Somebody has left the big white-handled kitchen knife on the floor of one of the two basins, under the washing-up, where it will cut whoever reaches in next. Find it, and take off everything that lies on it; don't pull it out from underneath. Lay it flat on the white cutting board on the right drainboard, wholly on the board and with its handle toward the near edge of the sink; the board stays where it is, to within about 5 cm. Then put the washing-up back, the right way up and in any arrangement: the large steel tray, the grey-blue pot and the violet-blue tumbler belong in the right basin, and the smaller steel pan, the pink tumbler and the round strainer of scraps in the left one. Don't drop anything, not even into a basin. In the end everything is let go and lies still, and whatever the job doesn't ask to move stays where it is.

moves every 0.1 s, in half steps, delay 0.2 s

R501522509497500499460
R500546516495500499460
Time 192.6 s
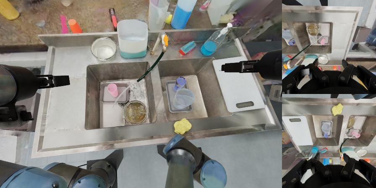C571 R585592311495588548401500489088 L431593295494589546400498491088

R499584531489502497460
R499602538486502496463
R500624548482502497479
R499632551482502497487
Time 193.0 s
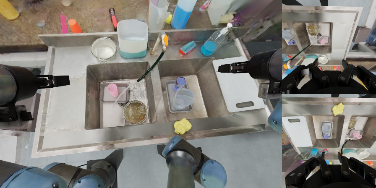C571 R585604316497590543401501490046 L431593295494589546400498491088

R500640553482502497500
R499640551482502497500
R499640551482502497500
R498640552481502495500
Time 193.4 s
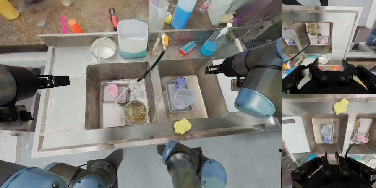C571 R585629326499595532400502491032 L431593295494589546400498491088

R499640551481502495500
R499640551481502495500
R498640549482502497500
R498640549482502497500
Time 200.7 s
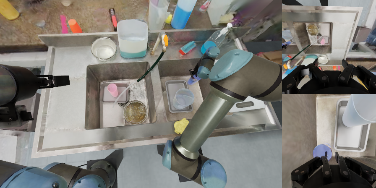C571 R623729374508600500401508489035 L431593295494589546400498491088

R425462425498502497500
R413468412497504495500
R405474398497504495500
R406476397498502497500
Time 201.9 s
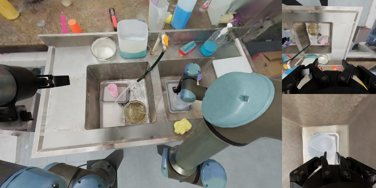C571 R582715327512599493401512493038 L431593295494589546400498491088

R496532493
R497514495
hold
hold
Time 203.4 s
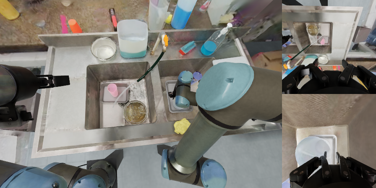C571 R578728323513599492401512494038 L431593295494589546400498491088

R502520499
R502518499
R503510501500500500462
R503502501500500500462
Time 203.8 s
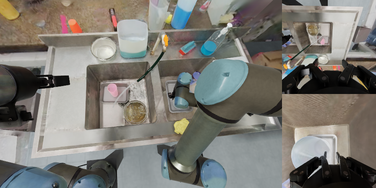C571 R578731322513599492401512494038 L431593295494589546400498491088

R501500502500500500464
R501500502500500500480
R501498502500500500494
R501500502500500500494
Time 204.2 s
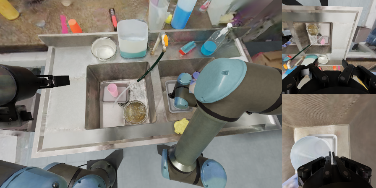C571 R579732322513599492401512494006 L431593295494589546400498491088

R501500502500500500494
R501478502
R500458500
R501438502
R500436500
R500456500
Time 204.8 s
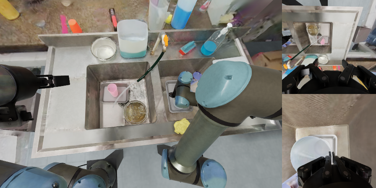C571 R579727323513599492401512494006 L431593295494589546400498491088

R500482500
hold
hold
R504476500502498499494 L520514507497500499460
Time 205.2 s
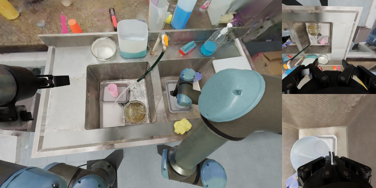C571 R579721323513599492401512494006 L431593295494589546400498491088

R509450499 L539530512496500500460
R522410501 L571554524489500501460
R532388503502500496494 L586568529488500502475
R542364506504500495494 L608582535485500502491
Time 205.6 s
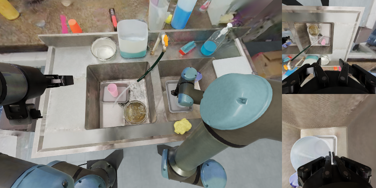C571 R580713322513599493401512493006 L437598297494590543400498491053

R547358505504500495494 L613586537485500502500
R554354506504502495494 L620588537484500500500
R557356507504502495494 L620586537485500502500
R565358504 L622586536485500502500
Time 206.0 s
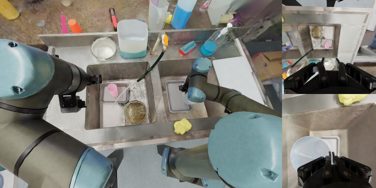C571 R588688323516599495401515494006 L458613304493594534400496491045

R572362505504500500494 L622586536485500502500
R588376505 L621586534485498502500
R599388508506500503494 L624582535485498502500
R618416509506498506494 L624582535485500502500
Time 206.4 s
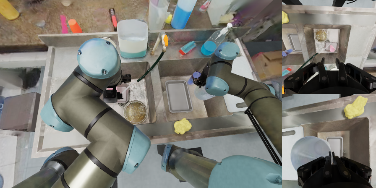C571 R601663324517599497401516495006 L480629310492597525401494491045

R630436511505498509494 L624582535485500502500
R628464510502500508494 L623584533485500502500
R619476510501500509494 L625586532485500502500
R589490507502500508494 L623588533485500502500
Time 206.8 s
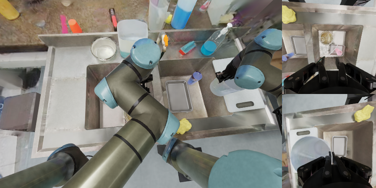C571 R624650326512599500401512494006 L503644317491598515401492491045

R567492505501500506494 L623588533485500502500
R532498503 L620588533485500502500
R513498502 L619590531484500500500
L617594532484498500500
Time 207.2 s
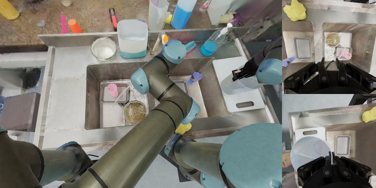C571 R638648327508600500401508495006 L525661323490599505401490492045

L616596533484498500500
L609602530485500502500
L605608527483500503500
L591614526485500502500
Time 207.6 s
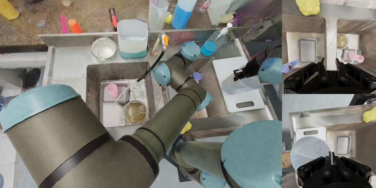C571 R638648327508600500400508495006 L546678329490599495401489492045

L581618525485500502500
L564626519486500503500
L556634517486500503500
L542642513489500504500
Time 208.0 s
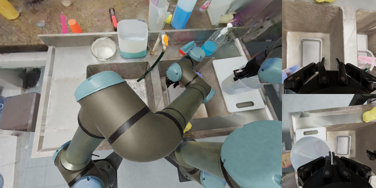C571 R638648327508600500400508495006 L560697333488598487401487493045

L537646513489500504500
L530648508489500504500
L527648503490502506500
L520638498493502504500
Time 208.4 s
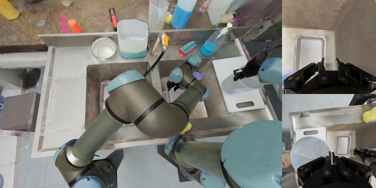C571 R638648327508600500400508495006 L568722336486597479401484494045

L516626496496500505500
L508596493
L503574494
L500538496
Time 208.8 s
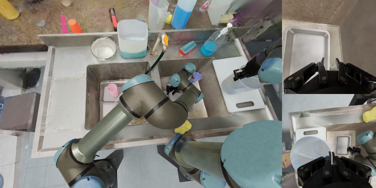C571 R638648327508600500400508495006 L572749336483595475402481495045

L501518497
hold
hold
L500510500498502501500
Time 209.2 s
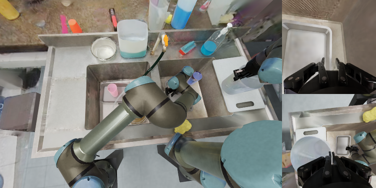C571 R638648327508600500400508495006 L572753336483595475402481495045

L499516503
L499520505
L496520505499500498500
L495522503
L496522500
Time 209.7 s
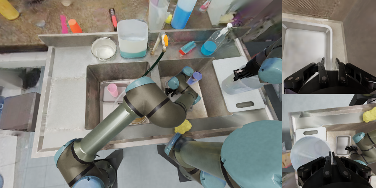C571 R638648327508600500400508495006 L572757336482595475402481496045

L495522499
L496522498
L497518499
L497512499500500500460
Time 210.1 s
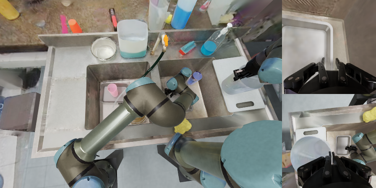C571 R638648327508600500400508495006 L571760336483595474402481496045

L498504501500500500460
L500500500500500500460
L498502501500500500474
L498502501498500501479
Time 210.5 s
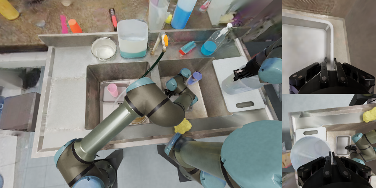C571 R638648327508600500400508495006 L571762336483595474402482496022

L498502501498500501479
L497502499500500500479
L497502499
L497502499
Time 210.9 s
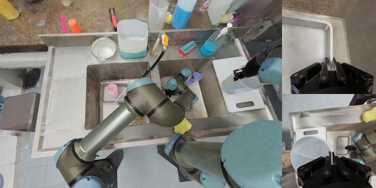C571 R638648327508600500400508495006 L572762336483595474402481496022

hold
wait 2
L500486500
L503470501499500498490
L509446499500500488490
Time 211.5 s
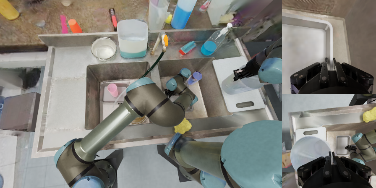C571 R638648327508600500400508495006 L572762336483595474402482496022

L514432501501500481481
L514426504501498474483
L515428505502498471487
L512434505501496469490
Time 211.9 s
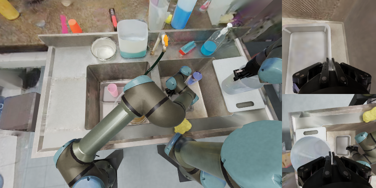C571 R638648327508600500400508495006 L573753335491596474401489496012

L512440505502498471492
L509450504501498474495
L508458502503498477500
L505472504501498486500
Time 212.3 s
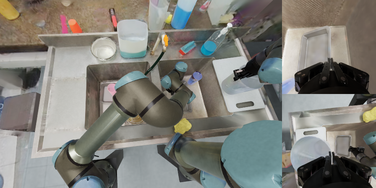C571 R638648327508600500400508495006 L576741336511596475401510495004

L502486503501500495500
L500494504
L499496503
L501496502
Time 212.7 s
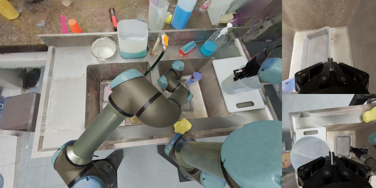C571 R638648327508600500400508495006 L576738336516596476401515494004

L501496502
L501496502
L501496502
hold
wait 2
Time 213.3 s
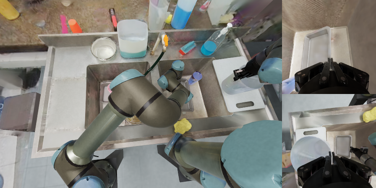C571 R638648327508600500400508495006 L576738336516596476401516494004

hold
L497476495500498500496
L493454492
L484422484498494501496
L476410479497494502496
L467394471496492500496
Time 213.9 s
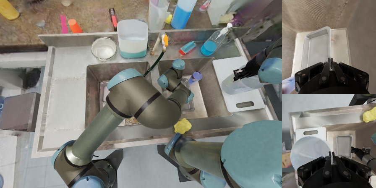C571 R638648327508600500400508495006 L575731335517596476401515493004

L463388471496492498496
L454378469499490494496
L449372472499492491496
L434372473501494486496
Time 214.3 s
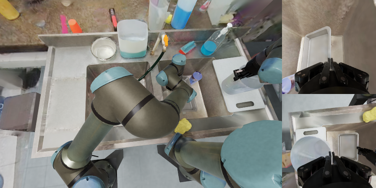C571 R638648327508600500400508495006 L570713330518595475402516488004

L426376476502496480496
L410392476503498477496
L403404475503500477496
L387428472502500480496
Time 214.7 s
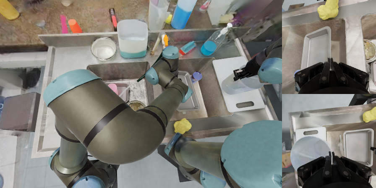C571 R638648327508600500400508495006 L556687325530593477405527485004

L380444472502502480496
L369464473502502483496
L365472474503504485496
L360480477504504486496
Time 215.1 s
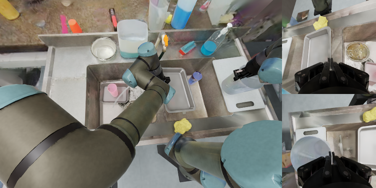C571 R638648327508600500400508495006 L537676320540589478408538486004

L356486479504504486496
L355490484502506487496
L355494484503506489496
L370494487502506492496
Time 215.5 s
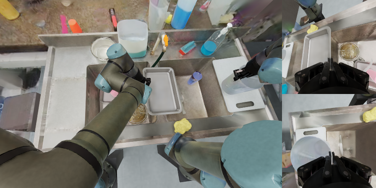C571 R638648327508600500400508495006 L511672316547585479412546490004

L383496489502504492496
L415498493500504493496
L435498496501502495496
L471500498
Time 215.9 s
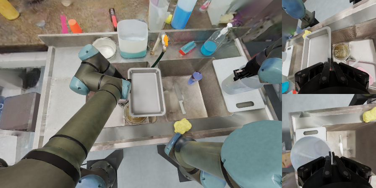C571 R638648327508600500400508495006 L487671314551583478414551494004

L488500500
hold
hold
R484490496
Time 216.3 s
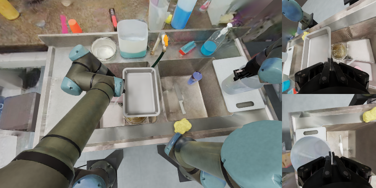C571 R638648327508600500400508495006 L481671313552582478415553494004

R466482492
R427492482500506500494
R403508475499508503494
R380536467499510503494
R376554465499510503494
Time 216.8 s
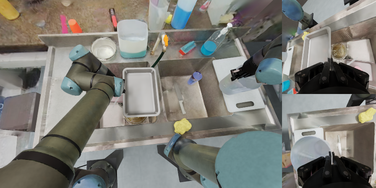C571 R629646325508600500400508496006 L481671313552582478415553494004

R388586465501512502494
R407604466499512503494
R435628468499510503494
R454640469499510503494
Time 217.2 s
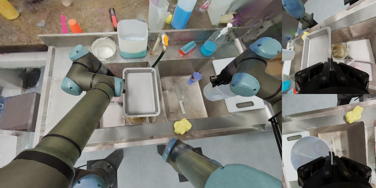C571 R606661318507600500400507504006 L482671313552582478415553494004

R483650470499508503494
R500652472498508501494
R530646471499508498494
R546640471499508498494
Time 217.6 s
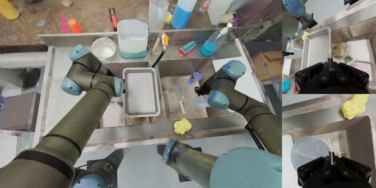C571 R601683314505600500401505509006 L482671313552582478415553494004

R562628471499508498494
R567620473499506498494
R563612478
R554610481499504498494
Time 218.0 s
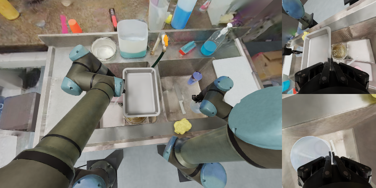C571 R609708309506600499401507514006 L482671313552582478415553494004

R528598489
R512586493
R502562499
R502548499
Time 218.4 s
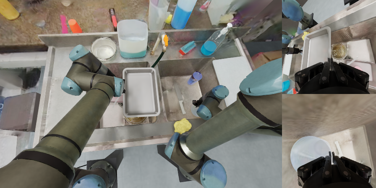C571 R618727306508600499402508516006 L482671313552582478415553494004

R502524499500500500532
R499510498500500500532
R499500498500500500532
R499500498500500500519
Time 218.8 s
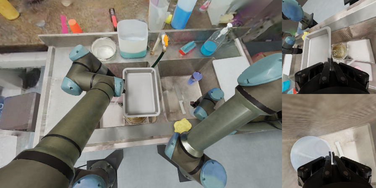C571 R618735306508600499402508516019 L482671313552582478415553494004

R499500498500500500506
hold
hold
hold
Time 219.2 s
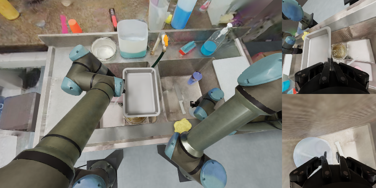C571 R618735306508600499402508516038 L482671313552582478415553494004

hold
R500476500
R498450501
R493428504497498499508
R488426507497496499508
R465452523490490499507
R443478537484484500500
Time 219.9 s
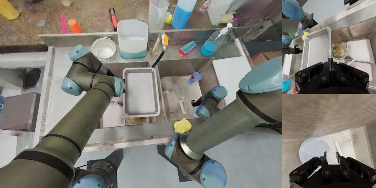C571 R616724306508600498401508515046 L482671313552582478415553494004

R427526549475476501500
R429554550470472503500
R453600538466470505500
R475622528466472508500
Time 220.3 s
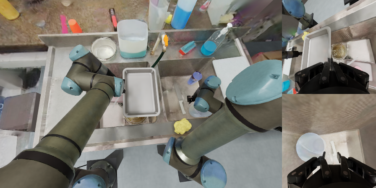C571 R607724313508599488400509503046 L482671313552582478415553494004

R496634509473476509500
R502626503479482507500
R506598494489488504500
R506576494493494504500
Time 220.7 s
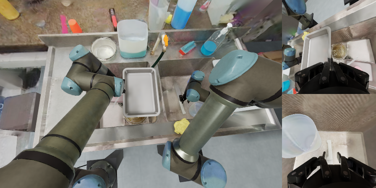C571 R602748318507595469401502484046 L482671313552582478415553494004

R501536495
R501518497
R500502500
hold
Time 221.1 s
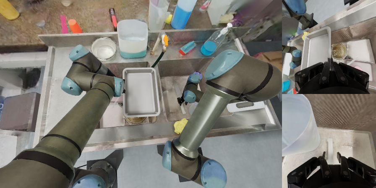C571 R603757317506594466402500481046 L482671313552582478415553494004

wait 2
R500508500
R501516502
R502522503
R501516502502502499500
R502514499
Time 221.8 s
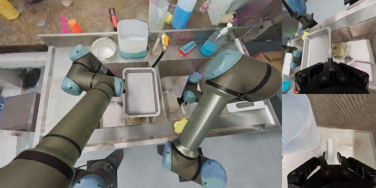C571 R603759317506594466402499481046 L482671313552582478415553494004

R501516497
R501522497
R502516499
R502516499
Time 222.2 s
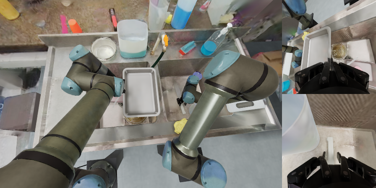C571 R603763317506594467402500482046 L482671313552582478415553494004

R501518497
R501522497
R501512497500500500460
R502504499500500500460
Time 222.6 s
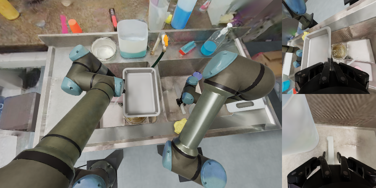C571 R603766316506594467402500482046 L482671313552582478415553494004

R502500499499500498460
R502500499499500498473
R500500500500500500475
R500500500500500500475
